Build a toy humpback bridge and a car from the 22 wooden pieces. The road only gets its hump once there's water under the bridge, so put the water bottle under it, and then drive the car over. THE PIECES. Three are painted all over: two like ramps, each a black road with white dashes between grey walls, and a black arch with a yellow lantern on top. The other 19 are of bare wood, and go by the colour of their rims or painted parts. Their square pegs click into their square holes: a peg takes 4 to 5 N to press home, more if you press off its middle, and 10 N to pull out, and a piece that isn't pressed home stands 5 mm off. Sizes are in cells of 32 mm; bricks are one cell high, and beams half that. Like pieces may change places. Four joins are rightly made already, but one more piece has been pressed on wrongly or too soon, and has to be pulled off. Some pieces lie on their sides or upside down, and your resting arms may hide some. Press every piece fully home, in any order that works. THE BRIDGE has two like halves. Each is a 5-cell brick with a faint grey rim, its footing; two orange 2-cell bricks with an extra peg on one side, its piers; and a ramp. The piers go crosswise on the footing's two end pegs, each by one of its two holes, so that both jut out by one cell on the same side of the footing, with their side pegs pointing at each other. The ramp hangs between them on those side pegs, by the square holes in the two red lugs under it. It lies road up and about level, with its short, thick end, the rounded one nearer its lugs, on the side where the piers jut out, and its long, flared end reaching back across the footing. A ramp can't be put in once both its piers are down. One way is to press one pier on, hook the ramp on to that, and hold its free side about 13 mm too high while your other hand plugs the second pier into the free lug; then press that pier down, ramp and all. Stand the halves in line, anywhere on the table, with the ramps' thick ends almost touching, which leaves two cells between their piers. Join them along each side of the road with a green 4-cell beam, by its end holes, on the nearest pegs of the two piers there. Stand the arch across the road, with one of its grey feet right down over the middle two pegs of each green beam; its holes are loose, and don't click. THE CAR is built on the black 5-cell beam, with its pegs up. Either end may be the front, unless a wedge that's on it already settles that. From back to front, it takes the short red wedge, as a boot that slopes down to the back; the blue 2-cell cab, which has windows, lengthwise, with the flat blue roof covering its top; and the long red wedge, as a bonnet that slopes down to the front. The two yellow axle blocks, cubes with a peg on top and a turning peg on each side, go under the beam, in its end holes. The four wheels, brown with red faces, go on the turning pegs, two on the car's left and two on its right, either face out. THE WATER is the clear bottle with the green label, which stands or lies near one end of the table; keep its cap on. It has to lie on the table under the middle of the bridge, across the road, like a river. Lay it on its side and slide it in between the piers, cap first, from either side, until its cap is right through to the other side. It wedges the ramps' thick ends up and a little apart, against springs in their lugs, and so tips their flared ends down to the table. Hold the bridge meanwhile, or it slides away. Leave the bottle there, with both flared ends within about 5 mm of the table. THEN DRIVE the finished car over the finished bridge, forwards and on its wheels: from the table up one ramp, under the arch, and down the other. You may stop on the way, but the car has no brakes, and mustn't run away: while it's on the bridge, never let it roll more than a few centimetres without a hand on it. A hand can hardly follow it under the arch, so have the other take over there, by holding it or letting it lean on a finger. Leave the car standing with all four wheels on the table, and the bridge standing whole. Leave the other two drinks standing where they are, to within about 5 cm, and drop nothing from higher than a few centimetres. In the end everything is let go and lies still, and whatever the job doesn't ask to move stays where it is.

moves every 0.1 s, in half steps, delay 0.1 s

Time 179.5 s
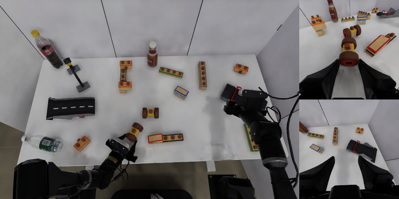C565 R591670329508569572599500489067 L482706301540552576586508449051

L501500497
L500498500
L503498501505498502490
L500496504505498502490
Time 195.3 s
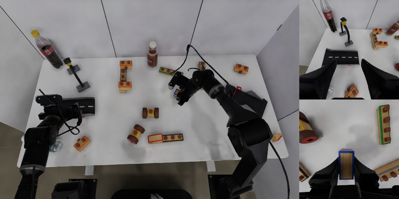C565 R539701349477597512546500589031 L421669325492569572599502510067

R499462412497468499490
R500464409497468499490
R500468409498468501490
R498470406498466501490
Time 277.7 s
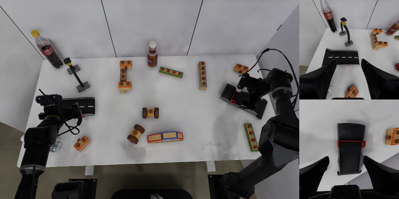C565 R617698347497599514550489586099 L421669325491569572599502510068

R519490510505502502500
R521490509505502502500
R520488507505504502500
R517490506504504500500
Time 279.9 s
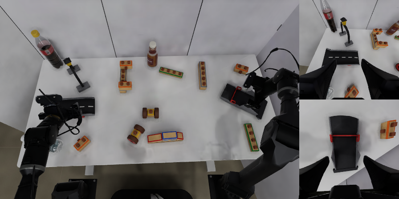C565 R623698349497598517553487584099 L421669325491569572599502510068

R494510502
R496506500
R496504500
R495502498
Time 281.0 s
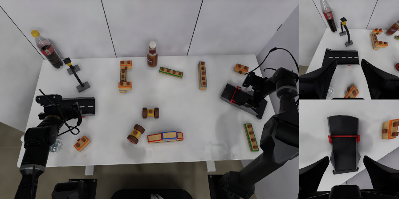C565 R623699349496599516554489584099 L421669325491569572599502510068

hold
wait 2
R500520500493500503500
R497534499487498505500
R498536501487498505500
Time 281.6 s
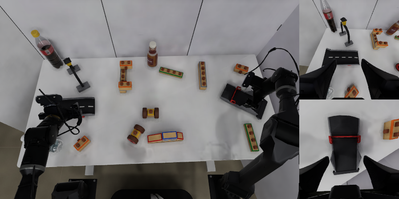C565 R622701349495599514554491584099 L421669325491569572599502510068

R501530502493498503500
R502524506
R503520507
R503514507
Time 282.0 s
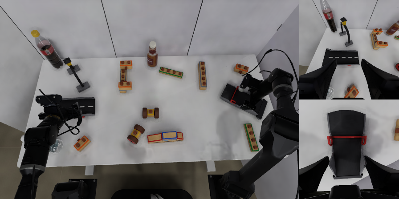C565 R622706348492599508554497584099 L421669325491569572599502510068

R502516506
R502518504
R502522504
R500522504
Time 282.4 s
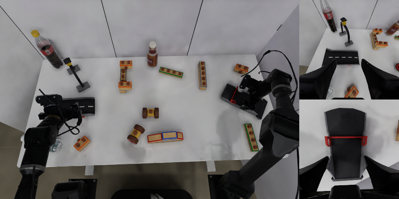C565 R622708349492599508554497584099 L421669325491569572599502510068

R501518502
R501514502
R501508502
R501506502
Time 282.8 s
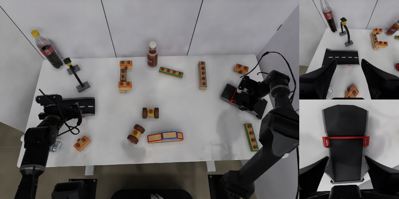C565 R622710349493599508554497584099 L421669325491569572599502510068

R501506502
R501506502
R501506502
R501506502
R501506502
R501504502
hold
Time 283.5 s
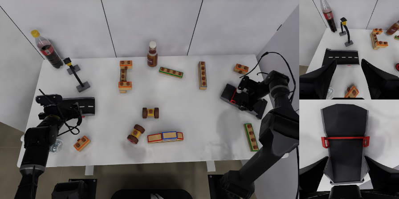C565 R622711349493599508554497584099 L421669325491569572599502510068

hold
R500500500498500501481
R500500500498500501481
R502500499500500500488
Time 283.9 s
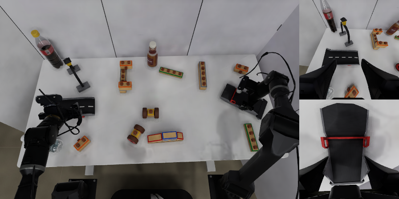C565 R622711349493599508554497584093 L421669325491569572599502510068

R501498502500500500488
R501498502500500500488
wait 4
R501472502502500499490
R499446503504500498490
R479432517514498492490
R459424532523498486490
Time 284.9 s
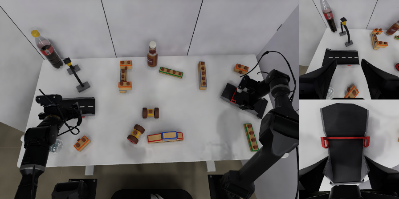C565 R621709350493599508553497585092 L421669325491569572599502510068

R451430539528498484490
R445436540529498486490
R445438535531498487490
R443434534531498487490
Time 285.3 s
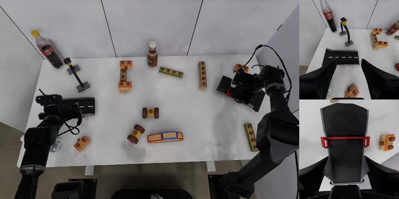C565 R613699355499598520550483585092 L421669325491569572599502510068

R440432533535498490490
R439430529534496493490
R438430528535496495490
R436428524535496496490
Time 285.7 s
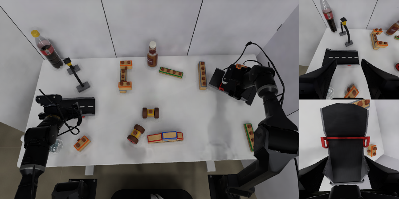C565 R602690360503594535546468582092 L421669325491569572599502510068

R435426520536496498490
R436426517536496498490
R434424514537496500490 L508502499500498494506
R435424509536494503490 L516504498497498488506
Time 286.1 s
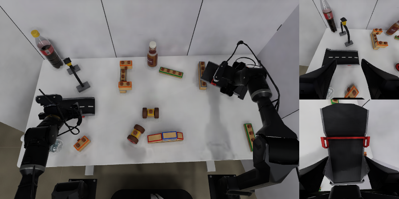C565 R591681363503587550543454578092 L421669325491569572599502510069

R434424507536494505490 L521506498498496484500
R432424504537494506490 L533510497495496476508
R429426501538494508490 L539510495492494471507
R432428497537492511490 L543512493490494470500
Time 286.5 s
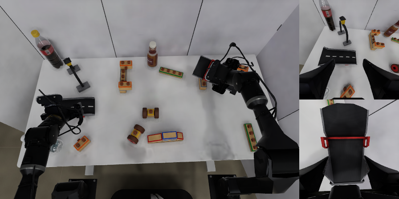C565 R579672364499578563540443571092 L424670325495570572599495512078

R427440495539490512490 L549510493488494466507
R421450491541488516490 L553510493488494464507
R432460493536490514490 L546508492489494468500
R432468487533488517490 L548508491489494468508
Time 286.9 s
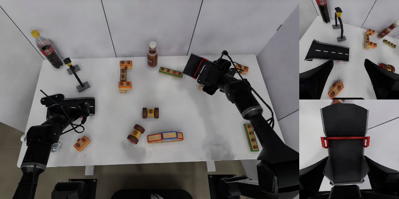C565 R567667363491566574540434564092 L431671324505573568596479516086

R429474479532486519490 L552506490488494466507
R433476480529486518490 L548504491487496469500
R446494468516488513490 L547504489488496470507
R458512456504492509490 L549504489486496471507
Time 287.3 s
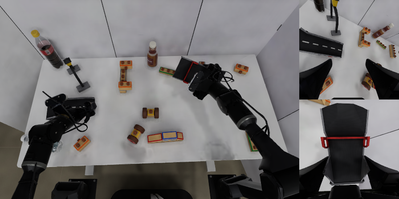C565 R556668360481557580540430559092 L438672323515575564591464521094

R464528448496492506490 L552502485485496469500
R477514464498494505490 L537502489488496477500
R471474488513492512490 L546500486485496474500
R464438506530490520490 L558500483482496466500
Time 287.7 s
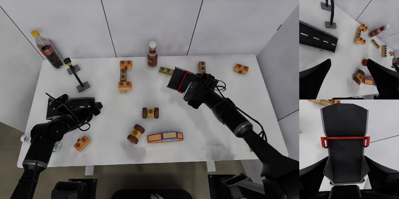C565 R551674353477560577538433564092 L444672321524576560585454525099

R451414513541486526490 L571496478477496460500
R448402515544484529490 L576494474474496457500
R452398509543484530490 L577492471472496457500
R457398505543484530490 L576490469472496457500
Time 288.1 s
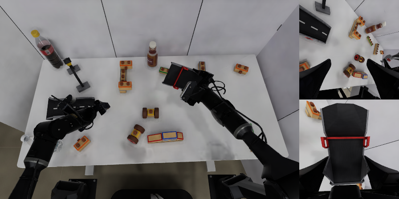C565 R544665355466544583541427555092 L454672318537576553573441534099

R457444479524484523490 L570488469473498461500
R458488456508484514490 L563486470475500465500
R463518446496486510490 L556488473477500470500
R458518439496482512490 L555486471475500471500
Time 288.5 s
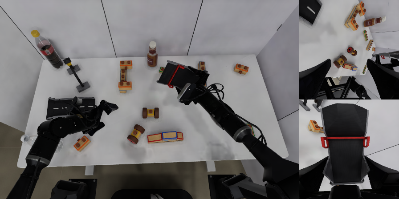C565 R537661352456533584544426552092 L465670314551574544560433544099

R451506433500478517490 L556484468475500469500
R452492442505478517490 L551484471476502473500
R449482439506476521490 L550482469476502473500
R447478433508474525490 L553480465474504474500
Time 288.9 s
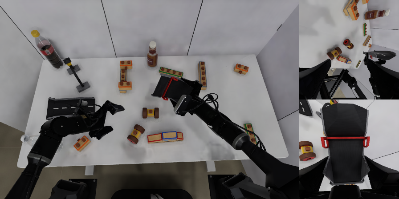C565 R530667343446534577541431559092 L472668311561570537549430552099

R452478435506476526490 L547480468477504475500
R452478431506474526490 L549478467475504476500
R452478425504472526490 L550474464472504475500
R458476429503474524490 L547476466475504476500
